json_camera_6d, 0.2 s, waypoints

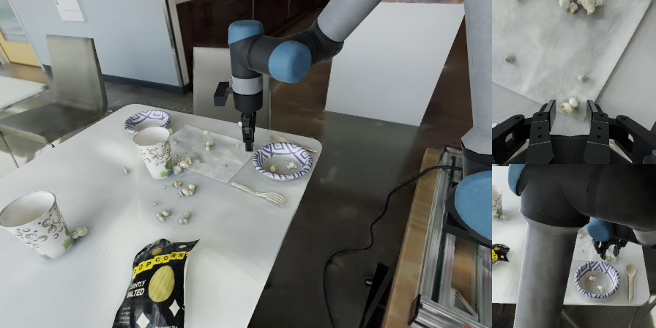R 11 -64 773, 4 78 62, 8 -62 78, 38. Camera 457, -4 -79 -62
{"arm": {"position": [0.011, -0.064, 0.773], "rotation": [-0.996, -0.016, 0.088, 0.079, -0.621, 0.780], "gripper": 0.038}}

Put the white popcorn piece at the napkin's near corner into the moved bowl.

{"arm": {"position": [0.011, -0.059, 0.775], "rotation": [-0.996, -0.013, 0.088, 0.077, -0.620, 0.781], "gripper": 0.038}}
